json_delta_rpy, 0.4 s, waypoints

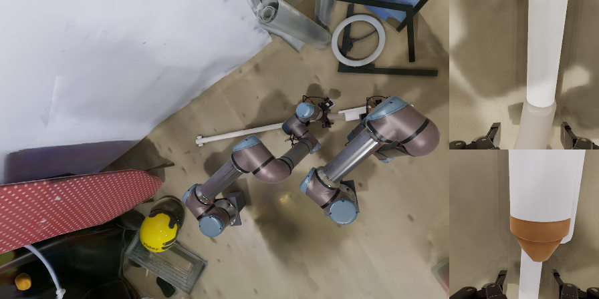R 375 -614 28, 10 -33 -94, 99 -2 12, 54. L 399 -348 28, -20 -42 -89, 98 -2 -21, 74. Camera 393 -252 1745, -3 31 -95, -20 -93 -30

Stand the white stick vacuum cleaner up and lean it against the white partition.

{"right": {"position": {"x": -0.9, "y": -0.1, "z": -3.3}, "rotation": {"roll": 0.0, "pitch": 0.4, "yaw": 0.0}, "grip": 0.14}, "left": {"position": {"x": 0.0, "y": -0.4, "z": -1.9}, "rotation": {"roll": 0.5, "pitch": -0.1, "yaw": 0.0}, "grip": 0.37}}
